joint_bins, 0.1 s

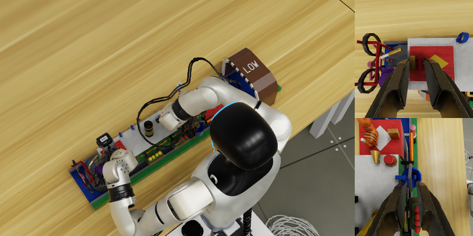R joints -108 2 130 19 -92 -65 -33, 244 -82 113, -1 -48 -88, -100 4 -1, 15. L joints -19 41 -9 -13 -90 68 56, 319 182 120, 59 -1 -80, -3 -100 -1, 20. Camera -308 417 1554, 37 -29 -88, -62 -79 0

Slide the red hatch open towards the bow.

127 128 127 128 128 127 127 47 126 120 123 127 125 126 140 63
